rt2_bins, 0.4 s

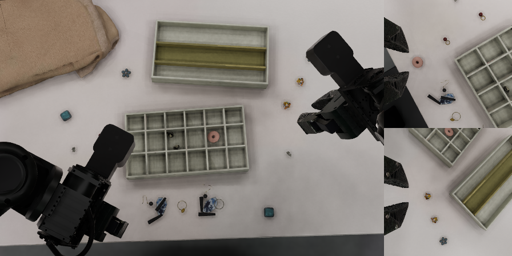R 413 -223 74, 26 22 -94, 65 -76 0, 25. L 241 154 50, 2 -1 -100, -49 -87 0, 33. Camera 157 3 943, 26 -1 -97, -4 -100 0

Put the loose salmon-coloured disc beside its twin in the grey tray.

0 128 128 128 128 128 128 189 130 128 121 130 129 128 165
